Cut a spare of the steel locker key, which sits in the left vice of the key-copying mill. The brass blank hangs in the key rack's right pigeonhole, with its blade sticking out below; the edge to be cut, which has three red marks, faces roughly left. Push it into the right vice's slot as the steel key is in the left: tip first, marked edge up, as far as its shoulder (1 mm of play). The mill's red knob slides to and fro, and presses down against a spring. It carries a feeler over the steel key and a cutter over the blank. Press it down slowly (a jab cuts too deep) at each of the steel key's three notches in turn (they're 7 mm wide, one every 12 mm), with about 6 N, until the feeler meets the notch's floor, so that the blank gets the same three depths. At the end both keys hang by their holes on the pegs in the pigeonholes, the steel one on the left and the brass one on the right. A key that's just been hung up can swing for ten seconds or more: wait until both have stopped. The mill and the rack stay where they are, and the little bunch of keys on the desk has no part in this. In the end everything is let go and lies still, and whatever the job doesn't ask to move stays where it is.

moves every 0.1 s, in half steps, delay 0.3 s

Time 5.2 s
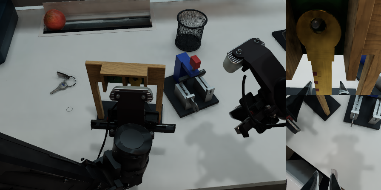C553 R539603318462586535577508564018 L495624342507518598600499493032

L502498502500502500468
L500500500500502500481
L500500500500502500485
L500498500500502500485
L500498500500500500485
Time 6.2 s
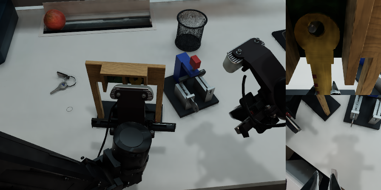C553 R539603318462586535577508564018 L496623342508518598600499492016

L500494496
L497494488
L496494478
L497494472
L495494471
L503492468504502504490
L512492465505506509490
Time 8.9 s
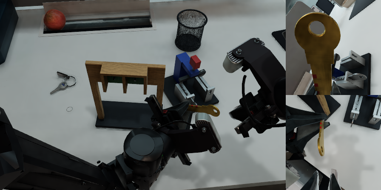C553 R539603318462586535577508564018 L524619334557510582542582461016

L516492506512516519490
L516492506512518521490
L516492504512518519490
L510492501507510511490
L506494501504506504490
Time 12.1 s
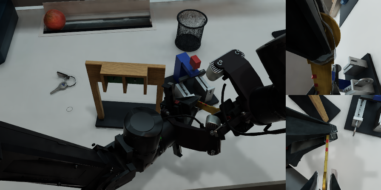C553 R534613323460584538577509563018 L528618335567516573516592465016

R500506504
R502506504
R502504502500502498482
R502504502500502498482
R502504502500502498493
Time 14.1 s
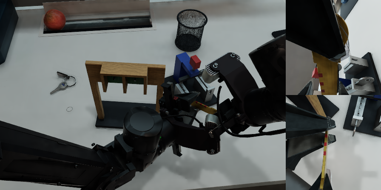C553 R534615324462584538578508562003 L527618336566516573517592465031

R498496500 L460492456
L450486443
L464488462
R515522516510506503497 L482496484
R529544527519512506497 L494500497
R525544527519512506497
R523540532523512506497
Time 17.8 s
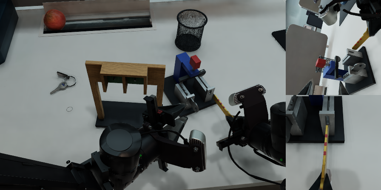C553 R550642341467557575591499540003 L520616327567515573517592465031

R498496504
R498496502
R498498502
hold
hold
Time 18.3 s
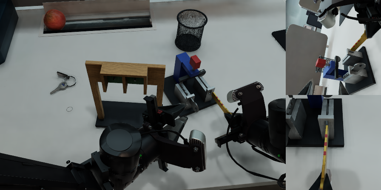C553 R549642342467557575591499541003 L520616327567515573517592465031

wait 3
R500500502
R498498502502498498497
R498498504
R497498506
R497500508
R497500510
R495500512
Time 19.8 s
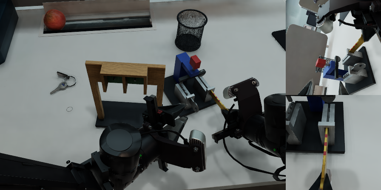C553 R548643346467557575591498542003 L520616327567515573517592465031

R495498514
R494498516
R497498514
R497498514
R496498516
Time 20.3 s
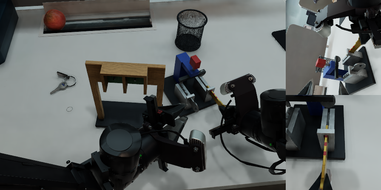C553 R547643349466557575591498542003 L520616327567515573517592465031

R497498514
R497498514
R496498516
R496498516
R499498514
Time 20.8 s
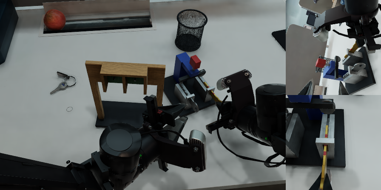C553 R545643351466557575590498543003 L520616327567515573517592465031

R496498516
R497498514
R499498514
R499498512
R499498512
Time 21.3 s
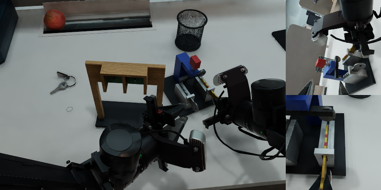C553 R544642355466557575590498543003 L520616327567515573517592465031

R501498510
R501498510
R501498508
R501498506
R500500500500500500497
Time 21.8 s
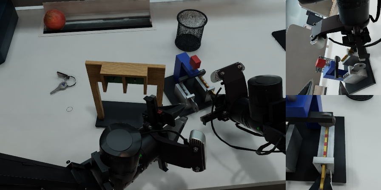C553 R543643356466557575590498543003 L520616327567515573517592465031

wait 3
R500500500500500500515
R500500500500500500515
R500500500500500500512
hold
hold
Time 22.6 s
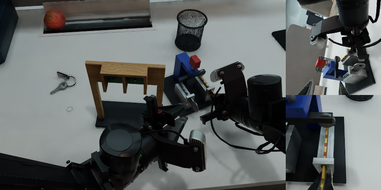C553 R543642357466556575590498543015 L520616327567515573517592465031

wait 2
R501476492484504494500
R502452484471508489500
R493444485461508484523
R489462487456506479523
R485472490454504479513
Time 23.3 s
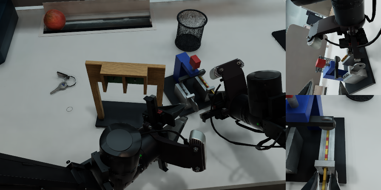C553 R542636357468561572591498542017 L520616327567515573517592465031

R481472494454502479500
R480474498454502479500
R480476500454502479500
R485488507458504480500
R487496511464504482500
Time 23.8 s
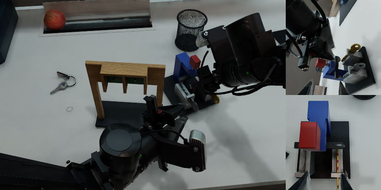C553 R536624360478584550591499542039 L520616327567515573517592465031

R493502507471502485500
R495506508477502488500
R497508506483502490500
R499508506485500492500
R502506504487500493500
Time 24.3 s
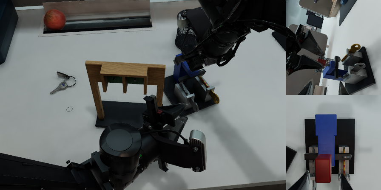C553 R531622365488595530591499541039 L520616327567515573517592465031

R500504504488500495500
R500506504488500495500
R500506504488500495500
R500504500488500495500
R503504494492500497500
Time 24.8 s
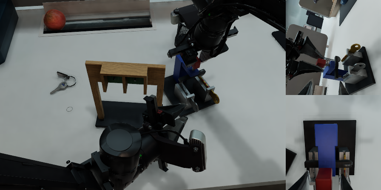C553 R529623368492597523591498541039 L520616327567515573517592465031

R505502490
R505502492
R505500492
R505500492
R503500492
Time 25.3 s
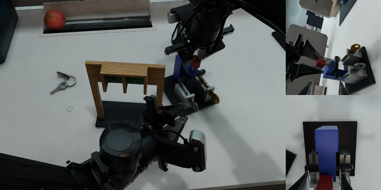C553 R529624369493598519591498541039 L520616327567515573517592465031

R503500494
hold
hold
hold
hold
hold
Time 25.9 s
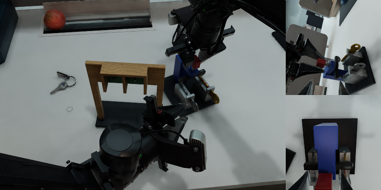C553 R529624368494598518591498541039 L520616327567515573517592465031

hold
R502500502
hold
R502498502500500500460
R500498500500500500460
R500500500500500500474
R500500502500500500484
R500500502500500500484
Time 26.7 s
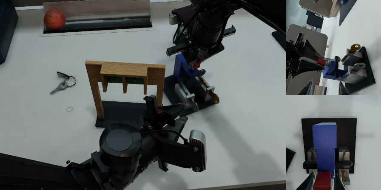C553 R529624368494598518591499541016 L520616327567515573517592465031

R500500502500500500484
R503500490
R506500481
R511500475
R512500477
R510500483
R509498487
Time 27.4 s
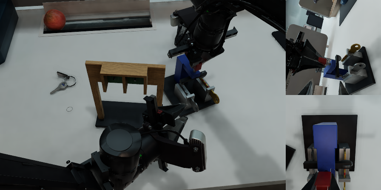C553 R531624366493598517591499541016 L520616327567515573517592465031

R509498487
R510498485
R507498487
R507500491
R507502493
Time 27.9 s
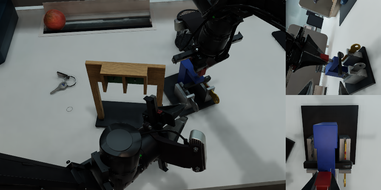C553 R532624362493598517591499541016 L520616327567515573517592465031

R506502497
R504502500
hold
hold
hold
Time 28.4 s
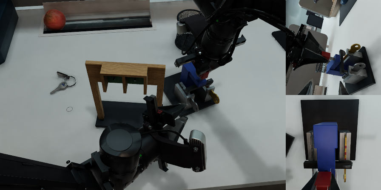C553 R533624360493598517591499541016 L520616327567515573517592465031

hold
hold
R502502502
R502504502
R502504502
R502504502
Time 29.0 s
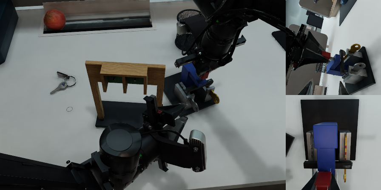C553 R533624360493598517591499541016 L520616327567515573517592465031

R502504502
R502504502
R502504502
R502506502
R502506502
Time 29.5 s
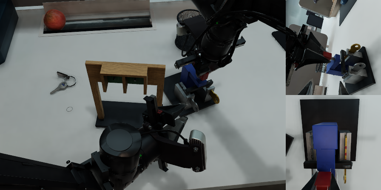C553 R533625360493598517591499541016 L520616327567515573517592465031

R502508502
R502510502
R500510502
R500510502
R502510502
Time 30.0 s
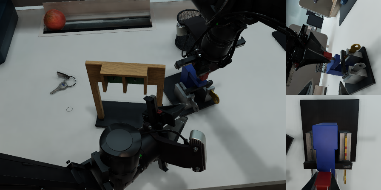C553 R533625360493598518591499541016 L520616327567515573517592465031

R502510502
R500510502
R500510502
R502512502
R502512502
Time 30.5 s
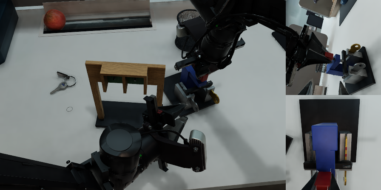C553 R533626360493598518591499541016 L520616327567515573517592465031

R502512502
R500512502
R500514502
R500500500500500500490
hold
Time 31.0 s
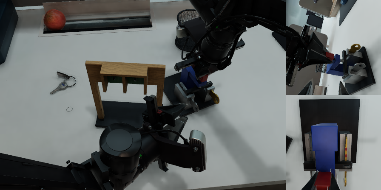C553 R533626360493598518591499541016 L520616327567515573517592465031

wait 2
R500490500
R500478500
R500482502
R498494504
R495498510
R495498512
R495500514
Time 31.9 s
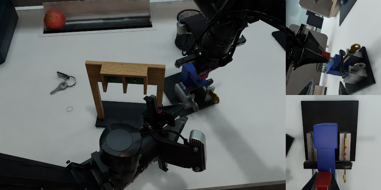C553 R533624360493598518591499541016 L520616327567515573517592465031

R495500512
R497502506
R498506502
R500506500
R500504502
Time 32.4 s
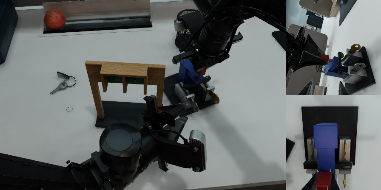C553 R532624363493598518591499541016 L520616327567515573517592465031

R500504500
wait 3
R500504500
R500506500
R500506500
R500506500
R500506500
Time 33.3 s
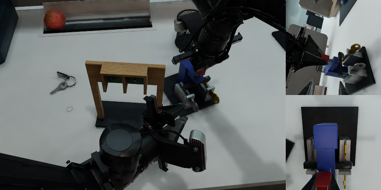C553 R532624363493598518591499541016 L520616327567515573517592465031

R500506500
R498506500
R500506500
R500508500
R500508500
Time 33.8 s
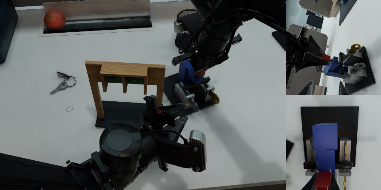C553 R532625363493598518591499541016 L520616327567515573517592465031

R500508500
R500508500
R500500500
hold
hold
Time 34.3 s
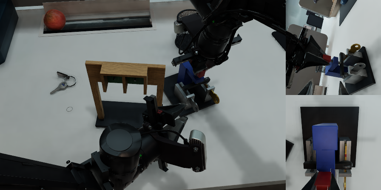C553 R532625363492598519591499542016 L520616327567515573517592465031

hold
R500492500
R500484498
R500488500
R500496502
R497498506
R495498510
R495498512
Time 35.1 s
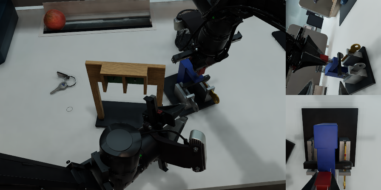C553 R531624364492598519591499542016 L520616327567515573517592465031

R497498506
R500502500
R502506498
R502506498
R500504498
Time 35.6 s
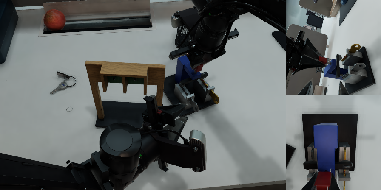C553 R530624366492598519591499542016 L520616327567515573517592465031

hold
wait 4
R500502496
R502502496
R502502496
R502502496
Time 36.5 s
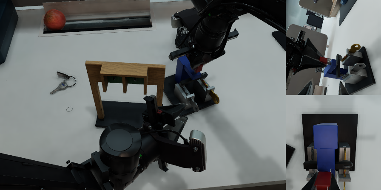C553 R530624366492598519591499542016 L520616327567515573517592465031

R500502496
R500502496
R502504496
R502504496
R500504496
R500504496
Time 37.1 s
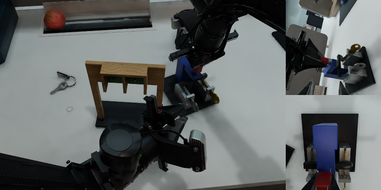C553 R530625366492598519591499542016 L520616327567515573517592465031

R502506498
R502506498
R500506498
R500506496
R500506496
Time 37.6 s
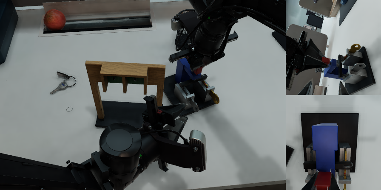C553 R530626366492598519591499542016 L520616327567515573517592465031

R502508498
R502510498
R500510496
R500500500500500500490
hold
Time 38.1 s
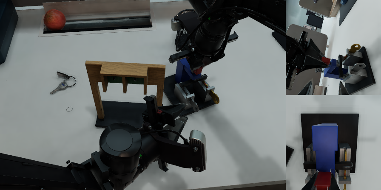C553 R530626366492598519591499542016 L520616327567515573517592465031

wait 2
R500490498
R500480498
R500484498500500500516
R500494498500500500516
R500498500500500500514
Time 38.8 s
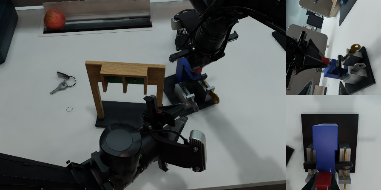C553 R530624366492598520591499542016 L520616327567515573517592465031

hold
R498496502
R496496502
R496496502
R507494475513500507500
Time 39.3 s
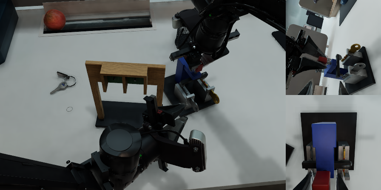C553 R531624366493598519591498541031 L520616327567515573517592465031

R518492445527500513500
R512488461525500511500
R506494484531500513494
R516514483535500514494
R526522481539500516500
R522518498544500519500
R521524506544500519500
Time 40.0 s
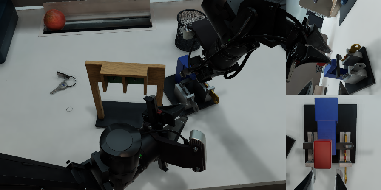C553 R536626354485593535591499541026 L520616327567515573517592465031

R521526506542500518500
R517524508544498519500
R513522509542496518500
R505506513531496513500
R496502520523496510500
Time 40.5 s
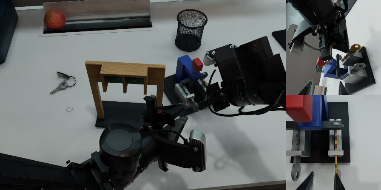C553 R543635351475576560592498540026 L520616327567515573517592465031

R492506521519496508500
R494516516516496506500
R495512514512496505500
R494506516512498505500
R495506514510498503500
